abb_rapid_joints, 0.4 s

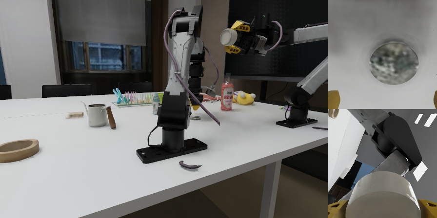R joints 51 52 45 6 -39 -118, 115 -1 347, 0 100 -2, -45 1 89, 59. L joints -45 114 88 -63 0 73, 272 43 61, 2 -2 -100, -88 47 -3, 84. Camera -404 538 219, 88 -43 -21, -44 -90 0
T_ROB_R: MoveAbsJ [50.7,52.0,44.7,5.7,-38.9,-117.9], vmax, fine, tool0;
T_ROB_R: g_MoveTo 58.9;
T_ROB_L: MoveAbsJ [-44.7,114.1,88.2,-62.8,0.2,73.3], vmax, fine, tool0;
T_ROB_L: g_MoveTo 83.7;

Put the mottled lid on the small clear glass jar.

T_ROB_R: g_MoveTo 48.3;
T_ROB_L: MoveAbsJ [-45.9,116.8,83.8,-58.0,-0.1,72.7], vmax, fine, tool0;
T_ROB_L: g_MoveTo 84.3;
